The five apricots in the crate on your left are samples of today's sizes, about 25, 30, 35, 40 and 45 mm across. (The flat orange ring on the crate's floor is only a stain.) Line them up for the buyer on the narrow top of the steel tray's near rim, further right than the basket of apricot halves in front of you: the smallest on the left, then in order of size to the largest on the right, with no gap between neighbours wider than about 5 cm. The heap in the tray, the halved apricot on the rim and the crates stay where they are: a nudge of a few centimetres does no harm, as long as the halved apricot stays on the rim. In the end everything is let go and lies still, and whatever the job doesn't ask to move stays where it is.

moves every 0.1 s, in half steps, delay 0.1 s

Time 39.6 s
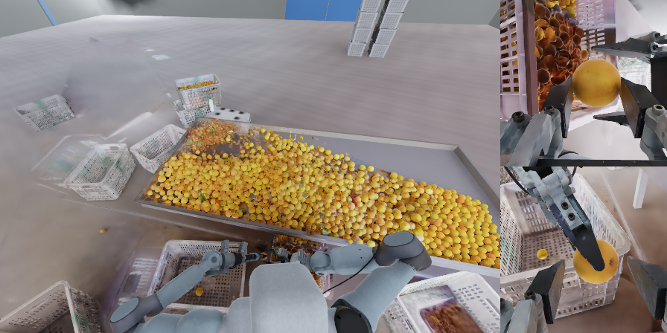C546 R509779347413542527529500596056e637682316 L512779348584549524553417484038e381728270

R494504500500500500476
R496502502500500500479
R498502500500500500486
R500500500500500500493
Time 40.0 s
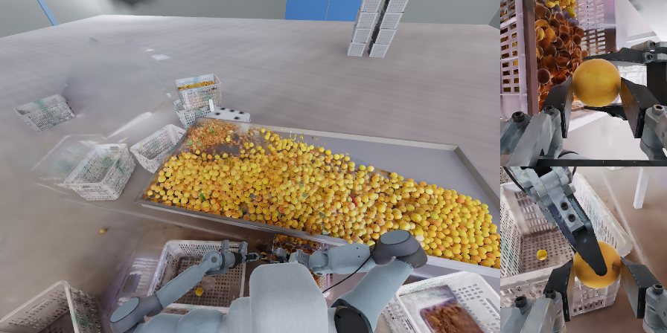C546 R508780348413542527529500596038e636683318 L512779348584549524553417484038e381728270

R500500500500500500494
R500500500500500500494
R500500500500500500504 L500498498500500500524
L498496498500500500524
L488492497500500500523
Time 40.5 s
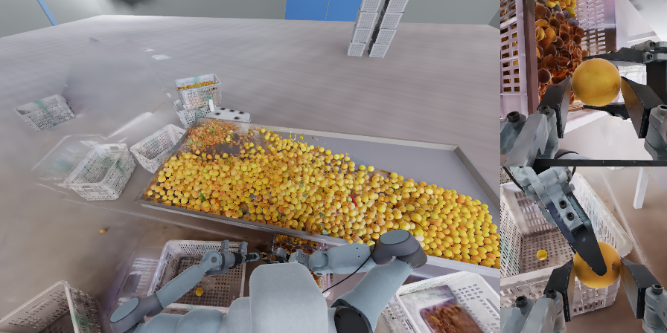C546 R508780348413542527529500596038e636683318 L512779348584549524554417483049e381727270

L477490494498500500509
R518496495500502500500 L455490489496498504500
R535492491500504500500 L439490487496496506500e476424470
R561486481500510500500 L421504484493492513500e475412464
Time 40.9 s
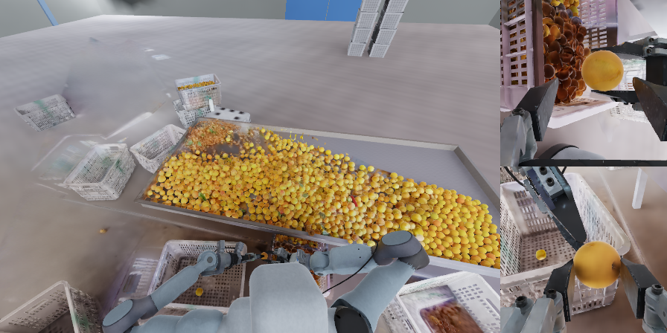C546 R510779347413542528530500595038e638683313 L505777346583551524555418485065e379720266

R576480476500512500500 L410518481487488517500
R598472473498516500500 L408534483486486521500
R614466473498520500500e561672116 L410546483484484523500
R615458479498524504500e490700100 L416554482482484523500
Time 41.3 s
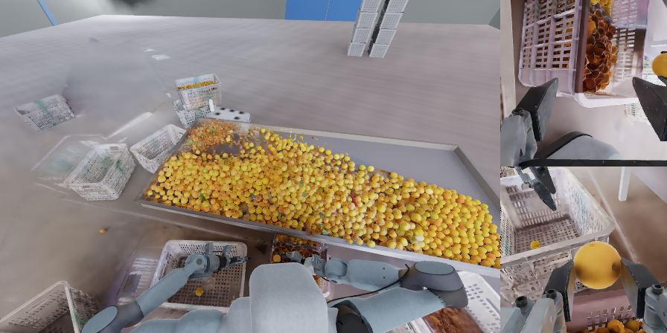C546 R528777342416543534537499593038e649687281 L487782343573563526566424498065e375704259

R639452488500530502500e428638152 L421558486482484523500
R662456488500536498500e399562223 L425562488482482523500
R648460489500534498500 L425564490484482523500
R625458487500528498500 L425564490484482523500
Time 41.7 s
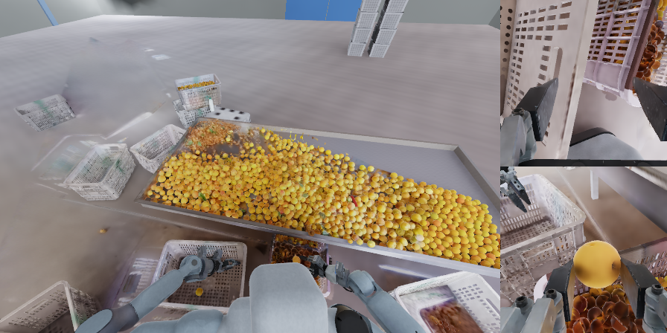C546 R553768339424542548554501584038e641710222 L471794340558577525576437515065e375699256

R625462487500528498500 L423566490482482523500
R629464488500528498500 L425566488482482523500
R629464488500528498500 L425566488482482523500
R630464490498530496500 L425568486482482523500
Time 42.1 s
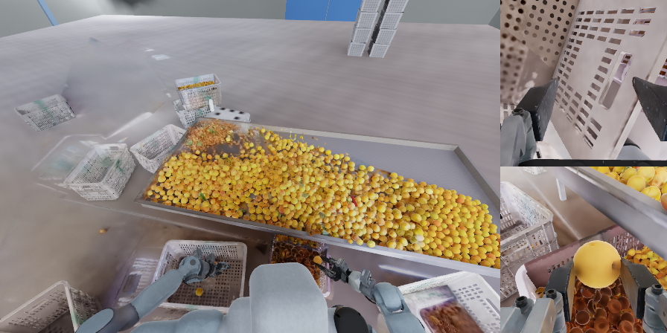C546 R578760336434543562569501572038e626707202 L455807337541589520583454532065e375700257

R632464490498530498500 L423568488482482523500
R632466492500530498500 L423568484482482523500
R634470496498532498500 L423568486484482523500
R632472500498530498500 L422570482484484523500
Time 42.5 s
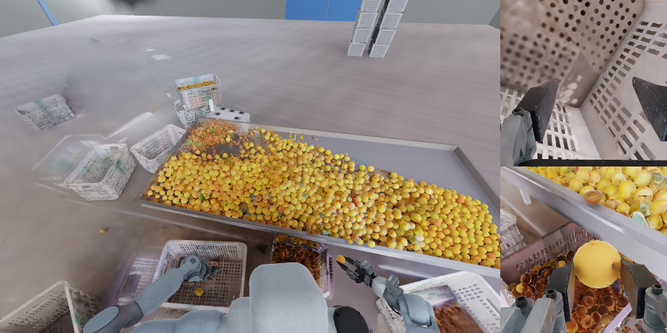C546 R604753334449544574583501556038e617705194 L440820335523596513584474547065e375706260

R635474504500530498500 L422570482482484521500
R635482510500532498500e500514502 L422570482484484521500
R636488518498532498500 L422570482484484521500
R631496530500532498500 L426574477484484521500e515556509
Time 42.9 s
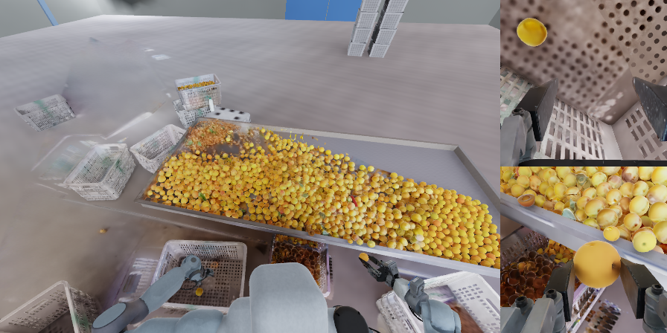C546 R631748336467545583593500537038e616705194 L425834331507600503581493558065e377714263

R627504541500530498500 L426576481486484521500e517560509
R608516544500526500500 L439572483487486517500
R592524549498522500500 L445568486491488513500
R566528545498516502500 L461558487493492509500
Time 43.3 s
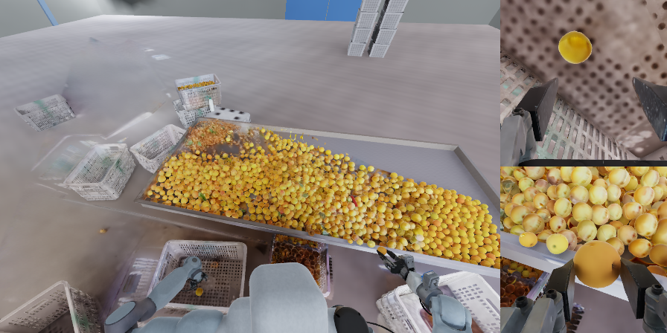C546 R658751345487546588599499515038e623709200 L411850328494600493574509566065e380725266

R549526540500512500500 L471550486494496506500
R532522526500508500500 L485536493
R517516519500504502500 L491526493
R509508509 L496512496
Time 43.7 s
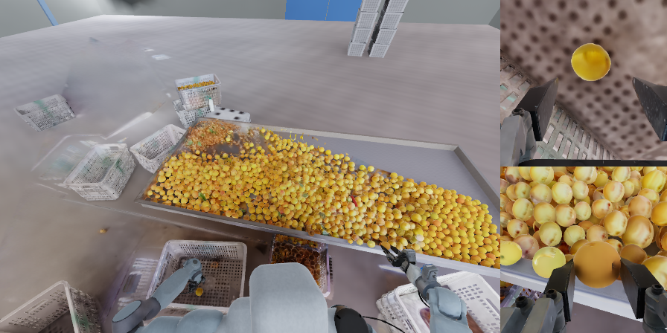C546 R664754351492546588600499510038e628711205 L408857326491599491573513567065e382729267

R502502504 L496504496
hold
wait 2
R498504502 L498516496
R498510502 L496532494
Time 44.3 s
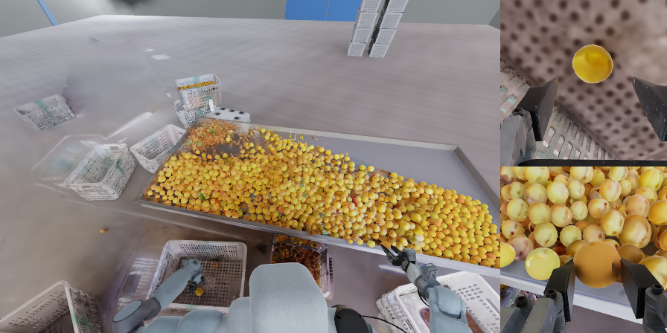C546 R665755352492546588600500509038e629711206 L407859326491599491573513567065e382731267

R498516502 L497546488
R500520502498502498500 L493550490
R500520500 L493544490
R496516500 L493536492
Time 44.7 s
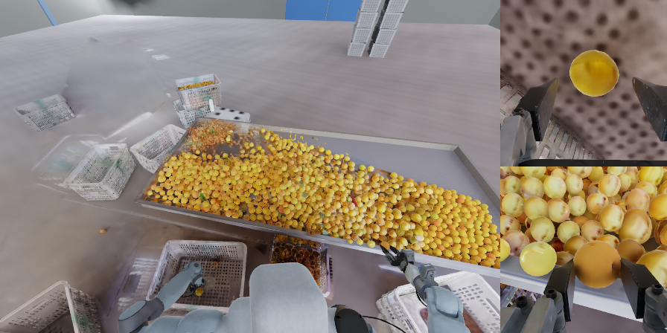C546 R666758352493547588600499508038e629712206 L407867325491599491573513567065e384735268

R496514502 L496524496500498502490
R498512502 L498516498500498502490
R500510500 L500508500500500500473
R500508498 L500504500500500500478
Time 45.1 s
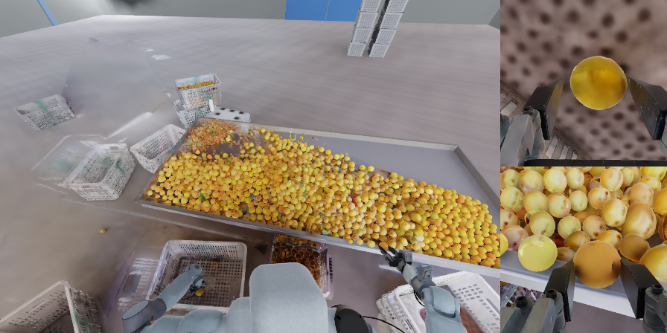C546 R665760353493547588600499508038e629712207 L406872324491599490573513567053e386737268

R500508498 L500502500500500500486
R500508498 L500502500500500500491
R500506498 L500502500500500500491
R500506498 L500502500500500500491
R500506498
R500506498
R500506498
R500506498
R500506498500500500519 L502484502
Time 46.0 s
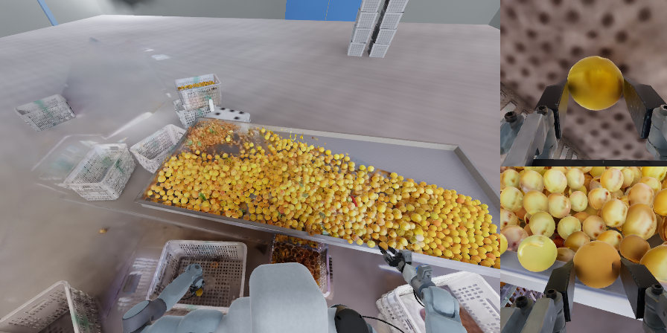C546 R665760353493546588600499508038e629713207 L406872324491599490573513567044e386737268

R500504498500500500519 L504466504
R502500498500500500514 L515438511
R502494500 L527420518502500498490
R499486484 L548400526506504496490
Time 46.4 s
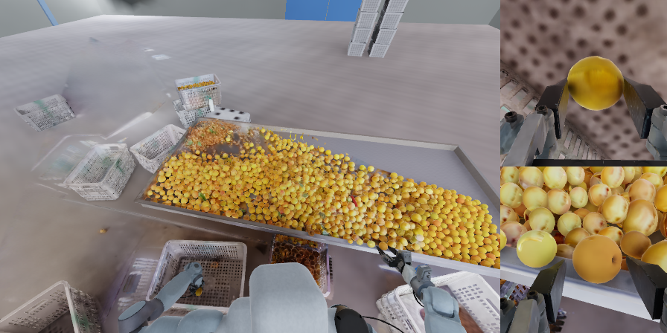C546 R665761353493547588600499509055e629712206 L407864323491599489573514567044e384733267

R496478468500498500500 L558388528508504493490
R474470450500492500500 L572386529507506491490
R452466443500486500500 L574390529507506491490
R414472446502480500500 L582396528507506491490
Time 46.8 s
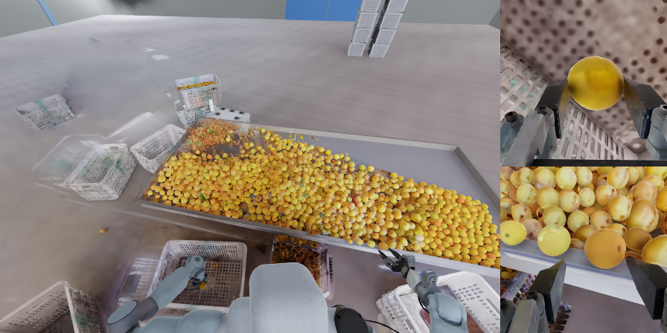C546 R662757345489547588599500512055e625710202 L418843328494600493575509566044e380725266

R384476455502472500500 L582396528507508491490e498494502
R367486466502468502505 L588400527509508491490
R366492476502468500505 L590402527509508489490
R362500484502468502505 L598406525511510485490
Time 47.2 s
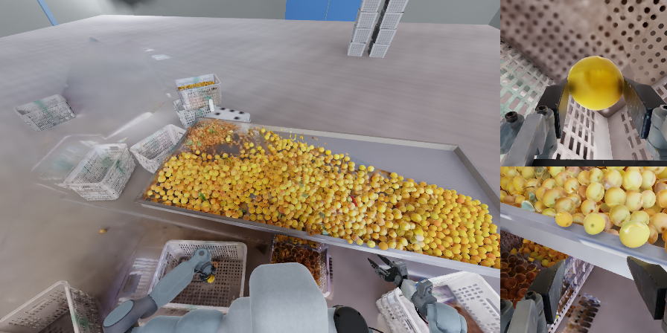C546 R640754336473546585595500531058e617706195 L434823332500600497578502563044e379723267

R359502489502468502500 L597408531515512483490
R359506493500468502500 L600416527518516479490
R359508497500468502500 L602420526520518476490
R358512501502466502500 L602428520522522472490
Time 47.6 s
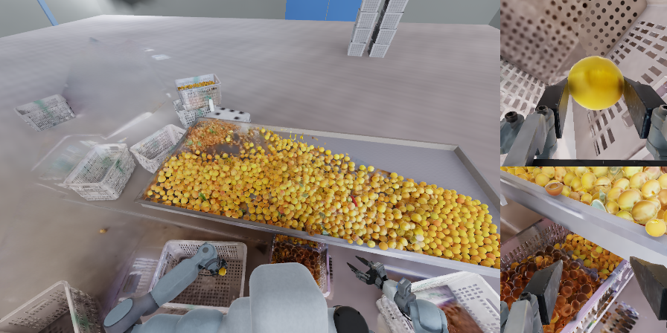C546 R613755334455545577586501550061e615705193 L454806337513599507582485555044e380723269

R358514503502466502500e526514520 L602434522524522470490
R360516506502468502500e536518529 L591446515522522472490
R360516508502468502500 L589452513522522470490
R358520509502468502500 L583460512522522470490
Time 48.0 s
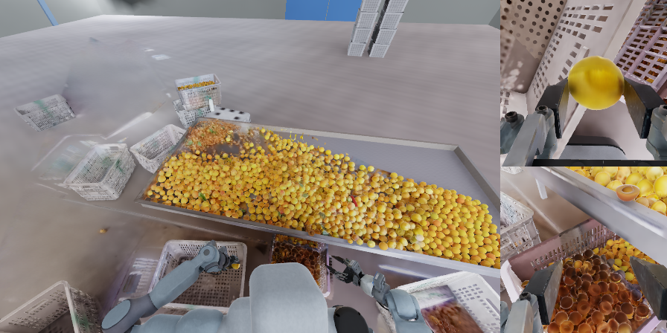C546 R586759335439545565573501568061e622707199 L474794342536591519584460537044e379722268

R360520510502468502500 L579464510522522472490
R360522510502468504505 L575470508520520472490
R363526512502468502505 L575470508520520470490
R365528512502468502500 L571476511520520470490
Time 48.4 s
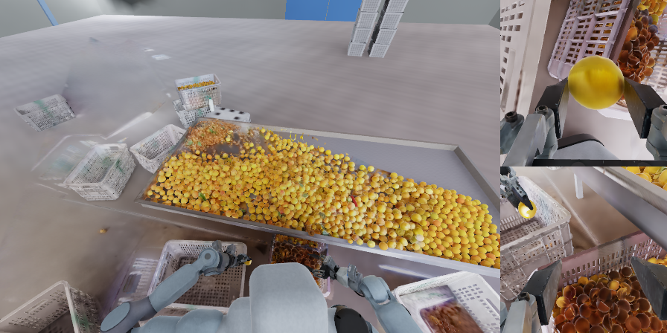C546 R559764338426544551557500582063e636709216 L491786345558578525577438515044e379723266

R367528512500468502500 L569478511522520470490
R383530513500472502500 L561482509518518475490
R397530512500474502500 L553486506514516477490
R420528508500480500500 L543490509513514481490
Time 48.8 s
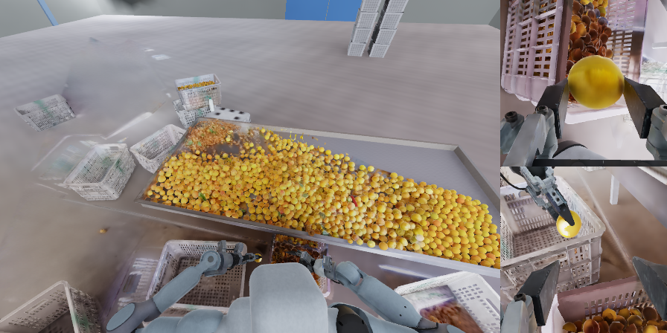C546 R533769342416541536539500592065e651704252 L505781347576560526563423494044e381728266

R442532504500482494500 L533496506511510485490e505510516
R460528499498486496500e455434648 L522494504507506489490e499496516
R470516500498492500500 L512496503504504494490
R488508503 L506496506
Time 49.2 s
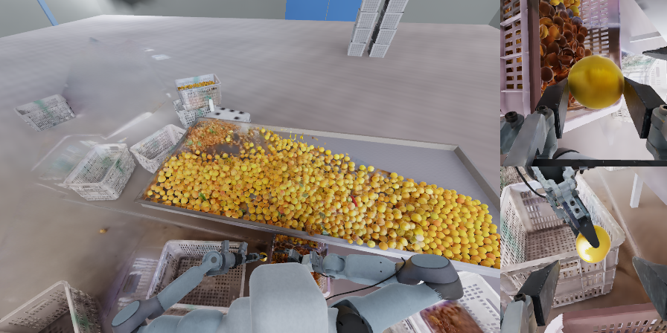C546 R521774343413542527529500596065e648681295 L512780348583551524555418485044e383731268

R494500500
hold
hold
R488504505
R481510509
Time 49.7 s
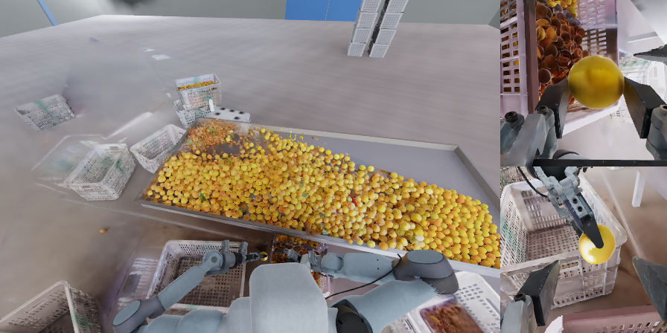C546 R520774343413542526529500596065e646681299 L512780348583550524554417484044e383731269

R471516510
R467518513
R465518511
R467516513
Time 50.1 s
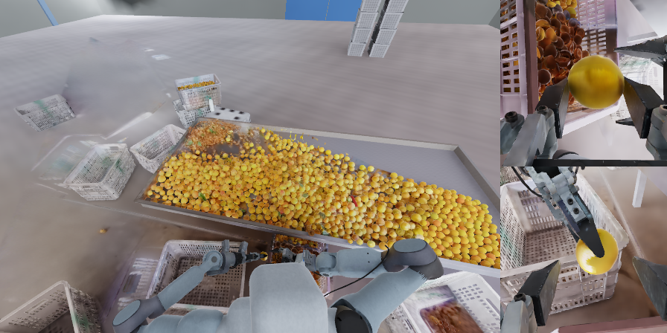C546 R514778346413542526529500596065e641681309 L512780348583550524554417484044e383731269

R473514510
R477510508
R484508505502500500491
R490504503502500500491
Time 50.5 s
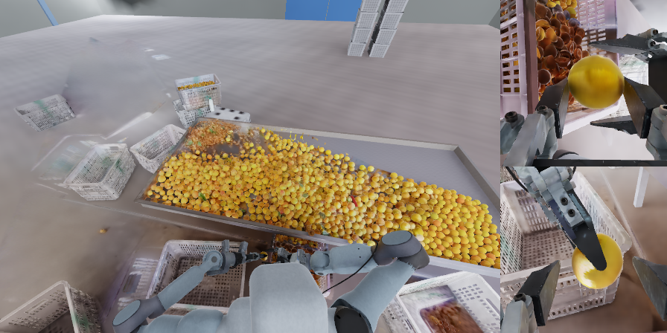C546 R509780348413542527529500596063e636683317 L512780348583550524554417484044e383731269

R494502500500500500473
R494500500500500500477
R496500502500500500485
R498498498500500500494
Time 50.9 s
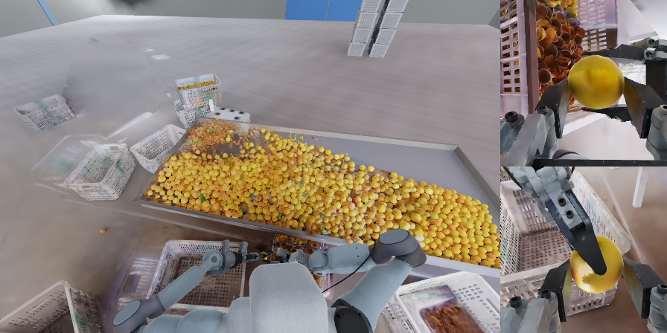C546 R508781348413542527529499596042e635683318 L512780348583550524554417484044e383731269

R498498498500500500494e506506496
R498498498500500500494
R498498498500498502504
hold
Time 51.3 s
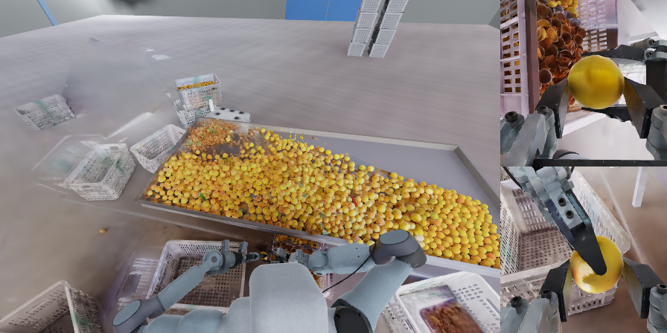C546 R508781348413542527529499596042e636684318 L512780348583550524554417484044e383731269

hold
hold
hold
L500498498500500500523
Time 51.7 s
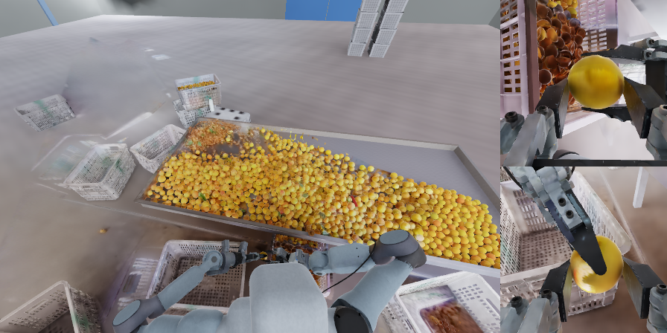C546 R508781348413542527529500596042e636684318 L512780348583550524554417484044e383731269

L498498498500500500523
L492496499500500500517
L484498499500500502505e488470501
R518496497500504500500 L474494496e482456497
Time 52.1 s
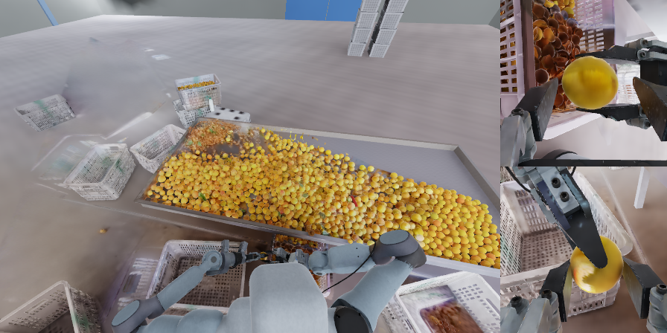C546 R508781348413542526529500596042e637684316 L511778347584549524553417484065e382728268

R535492491 L467490492
R561488483498508498500 L457486491
R579482482500512498500 L453480487
R599476479500516500500 L449480488
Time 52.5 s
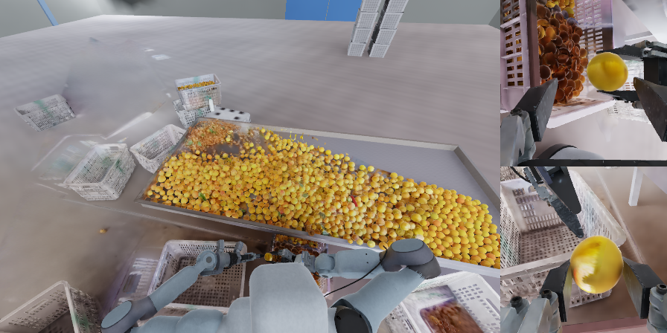C546 R519778345415542531533499594042e645688296 L504774346584549524553417483066e378718265

R612470476498520500500e565654142 L451480488
R619464481498524502500e498696105 L455482489
R631454488500528504500e438650154 L459486489
R654456490500532500500e407574226 L467490490
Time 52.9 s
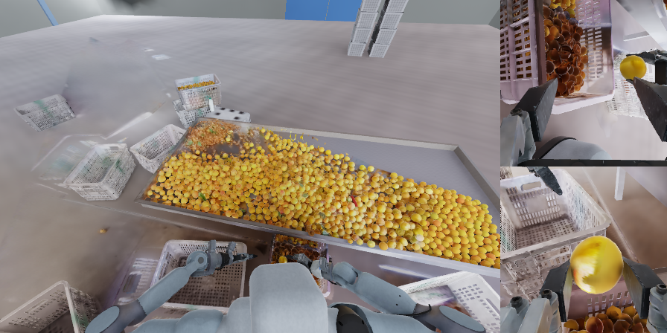C546 R537774340417542537541500591042e652702252 L496769344584549524553417483066e376708260

R648464489500530498500e412512318 L471494492
R627466488500526498500 L479496494
R627468488500526498500 L484500497
R629468488500526498500 L492502499
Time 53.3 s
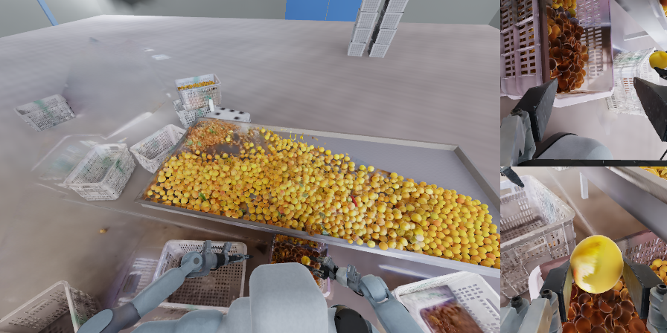C546 R565766337426543552558500581042e635709212 L492767342584549524553417483066e375701257

R630468490498526498500 L494506500
R630468490498526498500 L494506500
R632468490500526498500 L494506500
R634470490500528498500 L494506500
